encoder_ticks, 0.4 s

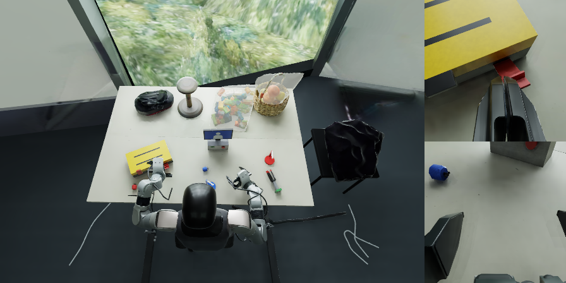R joints 8 -29 -5 -18 19 20 37, 283 -148 41, 76 55 -35, 58 -81 -1, 83. L joints -11 48 16 -27 -88 73 44, 305 231 75, 73 2 -68, 0 -100 -2, 0. Camera -144 -41 1193, 47 1 -88, 1 -100 0
2135,1719,1995,1847,2262,2276,2466,83,1918,2591,2231,1740,1047,2877,2548,0

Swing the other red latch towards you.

2135,1719,1995,1847,2262,2276,2466,83,1927,2910,2241,2035,1207,2875,2040,0
